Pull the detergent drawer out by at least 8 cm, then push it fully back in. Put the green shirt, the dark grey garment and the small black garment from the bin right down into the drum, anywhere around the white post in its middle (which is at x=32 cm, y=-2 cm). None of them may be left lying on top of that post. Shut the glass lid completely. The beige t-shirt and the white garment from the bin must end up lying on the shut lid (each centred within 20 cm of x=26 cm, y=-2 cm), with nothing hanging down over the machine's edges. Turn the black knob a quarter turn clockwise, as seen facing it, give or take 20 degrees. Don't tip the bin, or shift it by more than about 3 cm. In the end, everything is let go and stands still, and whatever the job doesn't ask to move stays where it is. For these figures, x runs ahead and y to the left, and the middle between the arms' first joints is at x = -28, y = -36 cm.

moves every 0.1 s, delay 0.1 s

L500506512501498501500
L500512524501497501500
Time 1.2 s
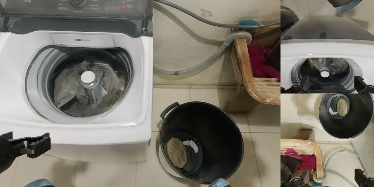C566 R612624298502588547400502501088 L431625274501588547400500502088

L498523547502495501500
L496532565502494502500
L492541581503495501500
L487547592503497501500
L483551597504499500500
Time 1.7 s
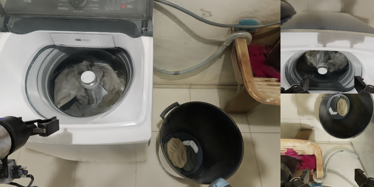C566 R612624298502588547400502501088 L431632288498587549400499498088

L479553600504501499500
L477554601505503499500
L475555601506505498500
L474556600507507498500
L473557599508508498500
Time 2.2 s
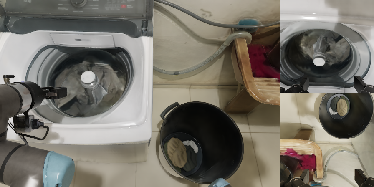C566 R612624298502588547400502501088 L426647318499585553400500499088

L473557599509509499500
L473557599510509499500
L474556599511510499500
L475556599511510499500
L478555600511509500500
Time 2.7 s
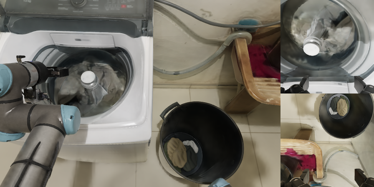C566 R612624298502588547400502501088 L418664349506580560400501508088

L480554600510508500500
L486548593507506500500
L490543586505504500500
L495534568503502500500
L497526552
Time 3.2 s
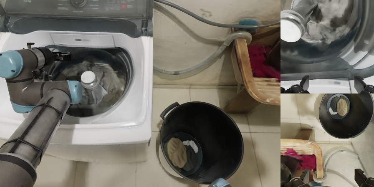C566 R612624298502588547400502501088 L413678377511574567401500516088

L499518536
L499512524
L500507515
L500504509
L500502505
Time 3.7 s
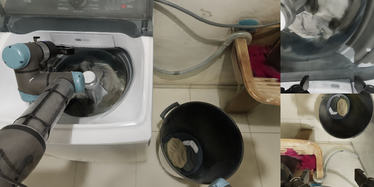C566 R612624298502588547400502501088 L413684388511573567401500516088

L500501503
hold
hold
hold
hold
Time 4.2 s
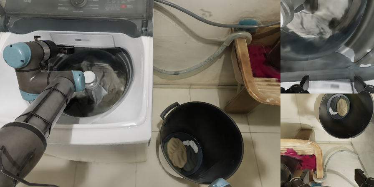C566 R612624298502588547400502501088 L413684389511573567401500516088

hold
L503501498
L506503497
L507503497
L506502497
L505500498
L503499499
L502499493
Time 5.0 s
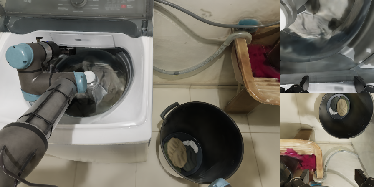C566 R612624298502588547400502501088 L414685389511573567401500516088

L502499487
L502499482
L502499478
L502498476
L502498475
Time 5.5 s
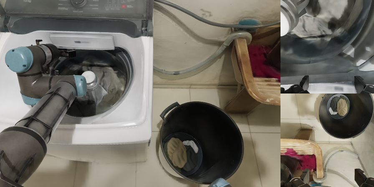C566 R612624298502588547400502501088 L414685385510573567401500516088

L502498475
L502498476
L502498478
L501498479
L501498481
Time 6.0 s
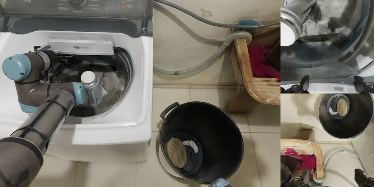C566 R612624298502588547400502501088 L414685378510573567401500516088

L501498482
L502498484
L502498485
L502498487
L502498488
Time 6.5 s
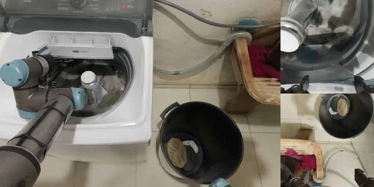C566 R612624298502588547400502501088 L414685373510573567401500516088

L502498489
L502498490
L502498491
L502498492
L502498493
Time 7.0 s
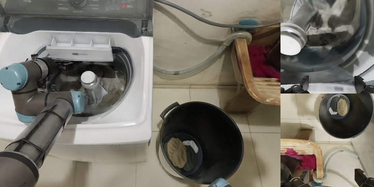C566 R612624298502588547400502501088 L414685370510573567401500516088

L502498494
L502498494
L502498495
L502498495
L502498495
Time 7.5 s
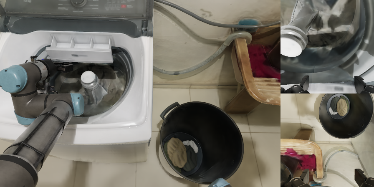C566 R612624298502588547400502501088 L414685368510573567401500516088

L502498495
L502498495
L502498495
L502498495
L502498495
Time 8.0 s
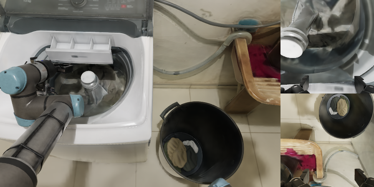C566 R612624298502588547400502501088 L414685367510573567401500516088

L502498495
L502498496
L502498497
L502498498
L502498499
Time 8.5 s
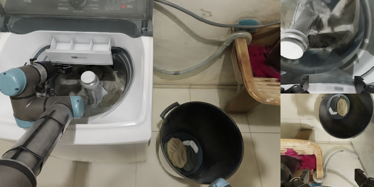C566 R612624298502588547400502501088 L413685366510573567401500516088

L502498499
L500500500
hold
L499500500
L498501501
L498502500
L498502500
L498501500
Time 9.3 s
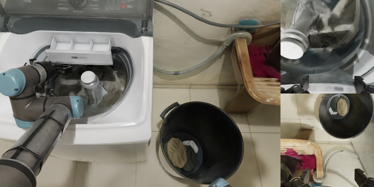C566 R612624298502588547400502501088 L413686365511573567401500516088

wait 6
L498500501500492500500
L496500503500485500500
L497500513500485500500
L498499522500488500500
L500499535500493500500
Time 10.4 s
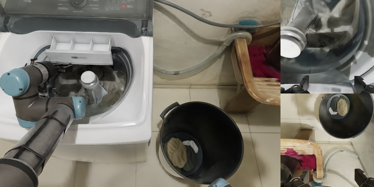C566 R612624298502588547400502501088 L412686367505573568400500508088

L501499547500496500500
L502500550
L502500551
L502500544
L502500537
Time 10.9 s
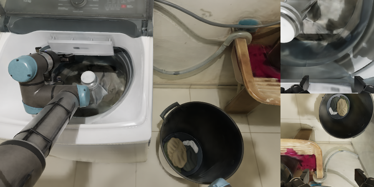C566 R612624298502588547400502501088 L412686379502573568400500503088

L502500527
L501500520
L501501515
L501501512
L501501508
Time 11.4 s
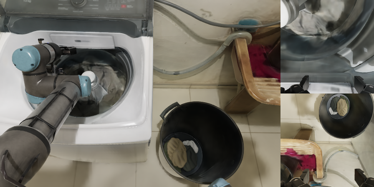C566 R612624298502588547400502501088 L412686388502573568400500503088

L501501505
L501500503
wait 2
L500500500
hold
L500498495
L500497491
L500497490
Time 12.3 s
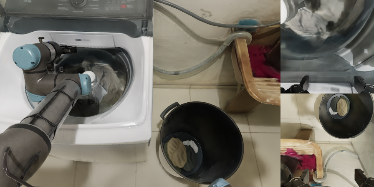C566 R612624298502588547400502501088 L412686389502573568400500503088

L500496491
L500497494
L500497496
L500498498
L500498499
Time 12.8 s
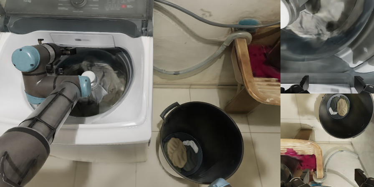C566 R612624298502588547400502501088 L412685387502573568400500503088

hold
R497517502498500501465 L499495493
R494533504495500501465 L498490486
R490561507491500502465 L497482471
R486583509488500503490 L496475458
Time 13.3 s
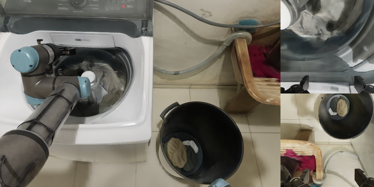C566 R612627299502589546400502501080 L412684385502573568400500503088

R482600511485500504479 L498465439498499500500
R479611511484500504495 L501458424497498500500
R477617511483501503500 L508453413494497500500
R475620510483501503500 L513450406492496500500
R474621508483502502500 L519448403491495500500
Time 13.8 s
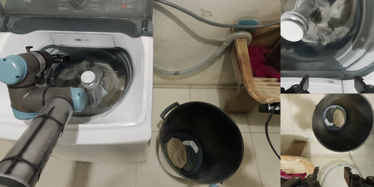C566 R607656302499595532400498502052 L412672366501575567400500501088

R474622507483502502500 L522448401490494500500
R473622505484502502500 L524448400490494500500
R473622503484502502500 L525449400490494500500
R472622501484503501500 L525449399491495501500
R472622500485503501500 L525450399491496501500
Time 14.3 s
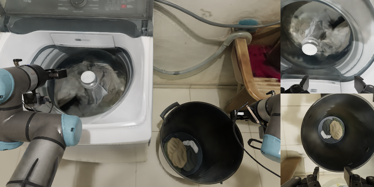C566 R599693305497599516400496504052 L419656337497581559400500495088

R471621499485504501500 L524450398492497501500
R471621497486504500500 L523451398493498501500
R471621496486504500500 L521450398494500501500
R470621495487505500500 L520450398495502501500
R471622493488505499500 L516451399495505500500
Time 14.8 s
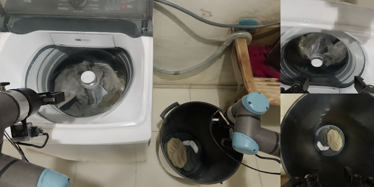C566 R591729305496600500400496509052 L427640306495585552400498493088

R471622492489505499500 L513453401495507499500
R471622491491505499500 L508459413496508499500
R471621491492505499500 L504465425496509498500
R471621490494506498500 L501476448498507499500
R472621489495506498500 L499485468499505499500
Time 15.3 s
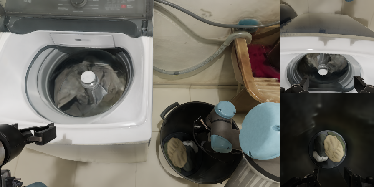C566 R583765304496599490401498515052 L431627278499588548400499499088

R473621487496506498500 L498492483
R473622486497506498500 L499496492
R474620485499506498500 L499498497
R475617484500507499500 L500498499
R479603485501506499500
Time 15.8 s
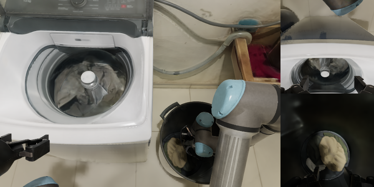C566 R575802301498599486402501521052 L431624272501588548400500503088

R482589486501506499500
R488562490501504500500
R492540493
R495522496
R497511498
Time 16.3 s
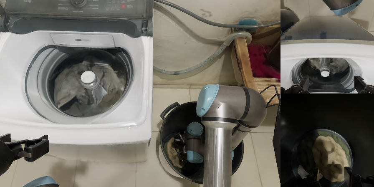C566 R570825298497599487404501526052 L431624272501588548400500503088

R499505499
R499503499
hold
hold
hold
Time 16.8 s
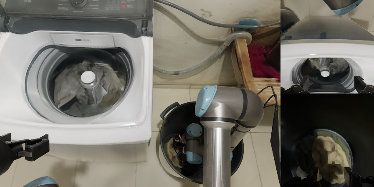C566 R569828297497599487404501527052 L431624272501588548400500503088

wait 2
R496512497498499499500
R492525495497497498500
R488547489494497498500
R486565484493496498500
R489579481493498500500
R492587478494500501500
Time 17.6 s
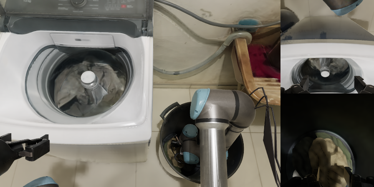C566 R567837295499599483403503524052 L431624272501588548400500503088

R498582479496502503500
R502575481498504504500
R504559487499503503500
R504546492500503502500
R502530496
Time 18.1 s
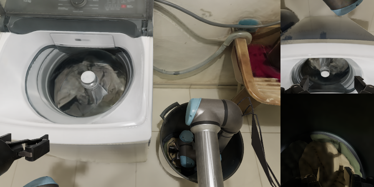C566 R566860289496598480403502526052 L431624272501588548400500503088

R501519498
R501510499
R501505500
R501502500
hold
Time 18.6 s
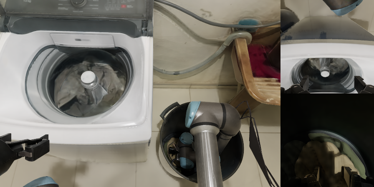C566 R566866289495598480404501527052 L431624272501588548400500503088

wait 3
R500501500
R500502500
R500503500
R500503500
R500503500
R500503500
R500503500
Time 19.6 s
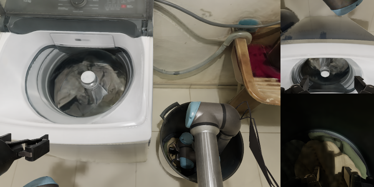C566 R566867289495598480404501527052 L431624272501588548400500503088

R500503500
R500503499
R500503499
R500503499
R500503500
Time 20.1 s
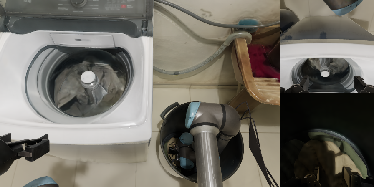C566 R566868289495598480404501527052 L431624272501588548400500503088

R500503500
R499503500
R499503500
R500500500
hold
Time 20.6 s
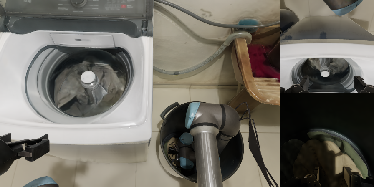C566 R566869289495598480404501527052 L431624272501588548400500503088

hold
R500498500
R500497499
R500496500
R500496500
R500496501
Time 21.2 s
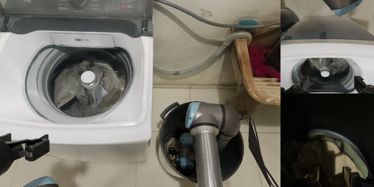C566 R566869288495598480404501527052 L431624272501588548400500503088

R500497501
R500498501
R500498502
R500499502
hold
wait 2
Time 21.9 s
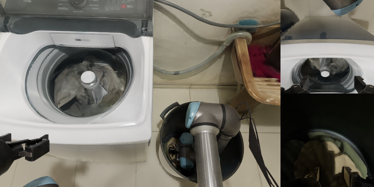C566 R566868289495598480404501527052 L431624272501588548400500503088

hold
hold
R500500499500500500483
R500500500500500500483
R500500500500500500465
R500500500500500500465
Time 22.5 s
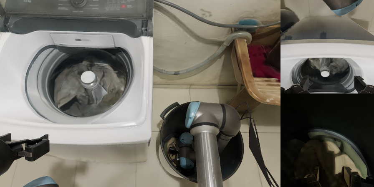C566 R566868289495598480404501527046 L431624272501588548400500503088

R500500500500500500460
R500500500500500500464
R500500500500500500478
R500500500500500500483
R500500500500500500491
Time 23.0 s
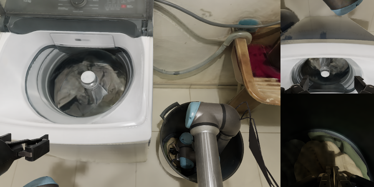C566 R566868289495598480404501527009 L431624272501588548400500503088

R500500500500500500491
R500500500500500500491
hold
R500494500
R500487500
R500480500
R500476500
R500462500
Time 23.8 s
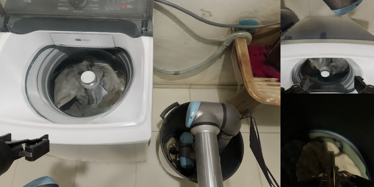C566 R566866289495598480404501527009 L431624272501588548400500503088

R500450501
R502426503500498499491
R504406505499496499491
R508389507499493499491
R512378507498491498491
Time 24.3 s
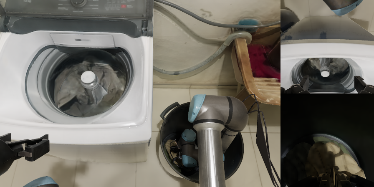C566 R567848290496598480403501526009 L431624272501588548400500503088

R517373508498490498491
R521371508499489499491
R525370508500488499491
R528370508500487499491
R532371508501486499491
